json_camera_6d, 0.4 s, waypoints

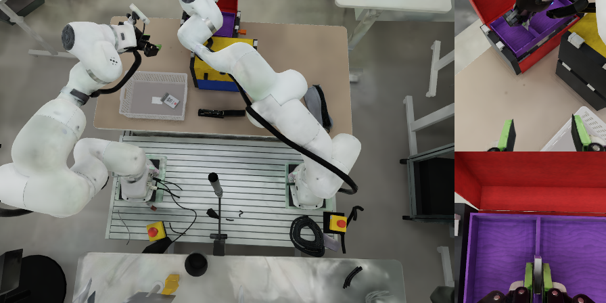R -109 -608 1208, 6 -24 97, 99 12 -3, 8. L -286 -422 1017, 46 -30 83, 72 68 -15, 58. Camera 1164, 0 -22 -98
{"right": {"position": [-0.109, -0.608, 1.208], "rotation": [0.109, -0.963, -0.246, 0.992, 0.120, -0.031], "gripper": 0.008}, "left": {"position": [-0.286, -0.422, 1.017], "rotation": [0.525, -0.664, -0.532, 0.716, 0.683, -0.147], "gripper": 0.058}}

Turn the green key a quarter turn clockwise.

{"right": {"position": [-0.110, -0.608, 1.214], "rotation": [0.111, -0.962, -0.248, 0.992, 0.122, -0.027], "gripper": 0.000}, "left": {"position": [-0.286, -0.421, 1.016], "rotation": [0.521, -0.666, -0.533, 0.717, 0.681, -0.150], "gripper": 0.057}}
